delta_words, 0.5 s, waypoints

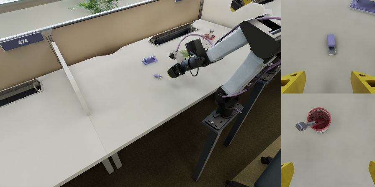R 540 308 1002, -24 87 42, 81 -6 59, 93. L 127 523 724, -65 59 48, 62 4 79, 53. Camera 612, -6 69 73, 100 9 0

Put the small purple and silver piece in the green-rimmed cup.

R right 1 up 11 near 9 tipnear 3 ccw 5 tipleft 2 open 1 L left 5 down 23 away 14 tipaway 6 ccw 4 tipleft 6 close 1
